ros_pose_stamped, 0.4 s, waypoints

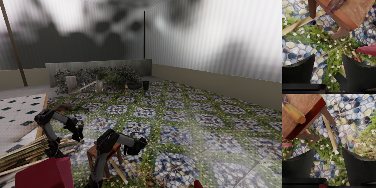R 378 -257 314, 30 77 -56, 80 -52 -29, 70. L 231 269 294, 38 -71 -59, -74 -62 26, 70. Camera -270 -903 1171, 75 58 -33, 61 -79 0
right_pose: {position: {x: 0.3782, y: -0.2567, z: 0.3139}, orientation: {x: -0.807, y: -0.361, z: -0.332, w: 0.329}}
right_gripper: {position: 0.0704}
left_pose: {position: {x: 0.2310, y: 0.2695, z: 0.2944}, orientation: {x: 0.831, y: -0.326, z: 0.343, w: 0.292}}
left_gripper: {position: 0.0698}

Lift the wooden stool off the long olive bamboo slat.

right_pose: {position: {x: 0.4312, y: -0.1761, z: 0.1957}, orientation: {x: -0.576, y: -0.547, z: -0.444, w: 0.413}}
left_pose: {position: {x: 0.2118, y: 0.2071, z: 0.1725}, orientation: {x: 0.643, y: -0.507, z: 0.456, w: 0.350}}
left_gripper: {position: 0.0697}
